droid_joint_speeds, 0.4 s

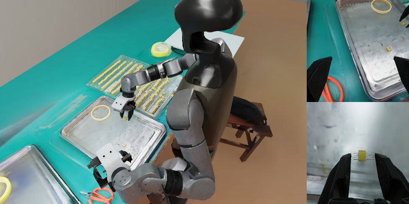R joints -64 -5 56 42 -4 32 59, 282 52 22, -6 39 -92, 99 12 -2, 30. L joints 25 22 52 -35 -10 41 -70, 165 277 132, 76 -31 -58, -34 -94 5, 82. Camera -101 438 714, 35 -57 -74, -85 -53 0

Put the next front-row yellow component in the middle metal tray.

[0.02, -0.40, -0.04, -0.88, 0.02, 0.53, 0.23, 0.63, 0.00, 0.00, 0.00, 0.00, 0.00, 0.00, 0.00, 0.00]
